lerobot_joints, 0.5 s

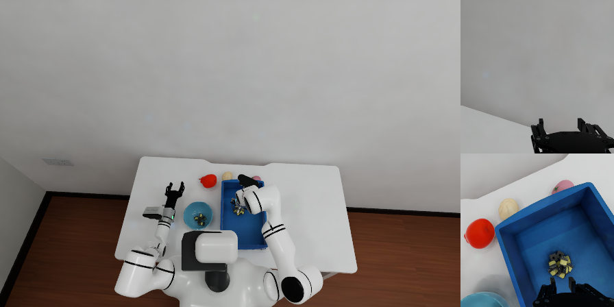R joints 113 105 -44 67 2 14 45, 400 -48 122, 24 8 -97, -30 -94 -15, 26. L joints -14 -120 118 19 -33 60 -27, 473 277 153, 100 -7 -6, -4 -93 36, 62. Camera -112 -36 1417, 53 4 -84, 8 -100 1
{"right_j1.pos": 113.3, "right_j2.pos": 104.9, "right_j3.pos": -44.1, "right_j4.pos": 66.7, "right_j5.pos": 2.4, "right_j6.pos": 13.7, "right_j7.pos": 45.4, "right_grip.pos": 42, "left_j1.pos": -13.9, "left_j2.pos": -119.7, "left_j3.pos": 117.9, "left_j4.pos": 18.6, "left_j5.pos": -32.7, "left_j6.pos": 60.4, "left_j7.pos": -27.1, "left_grip.pos": 100}

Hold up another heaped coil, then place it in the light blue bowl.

{"right_j1.pos": 110.9, "right_j2.pos": 109.6, "right_j3.pos": -48.7, "right_j4.pos": 57.8, "right_j5.pos": 6.9, "right_j6.pos": 20.5, "right_j7.pos": 53.7, "right_grip.pos": 43, "left_j1.pos": -13.9, "left_j2.pos": -119.7, "left_j3.pos": 117.9, "left_j4.pos": 18.6, "left_j5.pos": -32.7, "left_j6.pos": 60.4, "left_j7.pos": -27.1, "left_grip.pos": 100}
